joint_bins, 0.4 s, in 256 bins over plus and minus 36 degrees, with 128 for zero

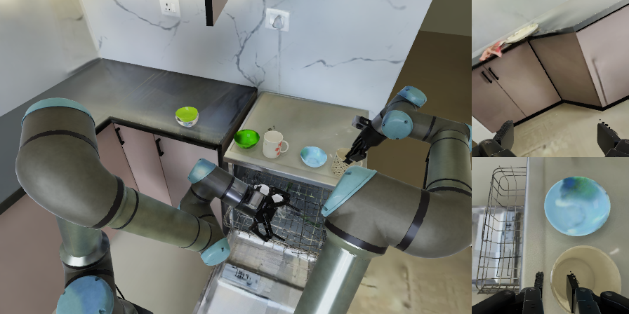R joints 79 -49 55 -92 -71 79, 776 -234 -523, 0 34 -94, 100 0 -1, 26. L joints 46 -77 132 -201 -127 232, 377 -96 -484, 5 -89 -45, -89 17 -43, 88. Camera -83 -106 199, 68 26 -69, 36 -93 0

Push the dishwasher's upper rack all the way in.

127 127 118 139 128 127 77 128 128 128 128 128 128 255
